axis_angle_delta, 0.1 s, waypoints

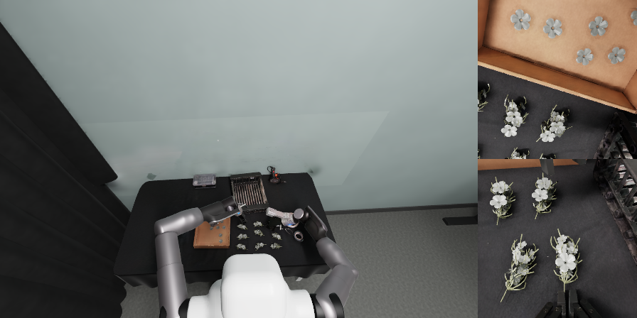R 469 -139 16, 13 73 -67, 98 -19 -1, 4. L 485 -10 82, 9 -24 -97, 94 34 1, 30. Camera -63 29 1277, 65 -1 -76, -3 -100 -1

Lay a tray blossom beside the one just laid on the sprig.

right position: 0.0 0.0 0.0; rotation: -0.02 0.07 -1.00 0.6; gripper: 0.0
left position: 0.5 2.5 0.2; rotation: -0.09 -0.01 1.00 1.1; gripper: 3.0
